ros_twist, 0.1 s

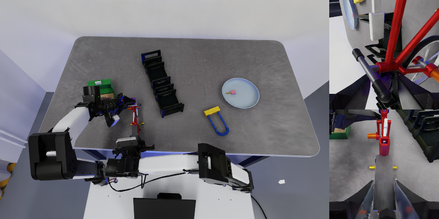R 161 159 107, 86 12 -50, 14 -99 0, 24. L 317 186 130, 40 -78 -48, -7 49 -87, 32. Camera -87 15 852, 46 2 -89, 3 -100 -1

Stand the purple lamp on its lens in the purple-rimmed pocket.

right_twist: {linear: {x: 0.000, y: 0.000, z: 0.000}, angular: {x: 0.00, y: 0.00, z: 0.00}}
right_gripper: {position: 0.000}
left_twist: {linear: {x: 0.003, y: -0.004, z: 0.004}, angular: {x: -0.01, y: -0.01, z: -0.08}}
left_gripper: {position: 0.000}
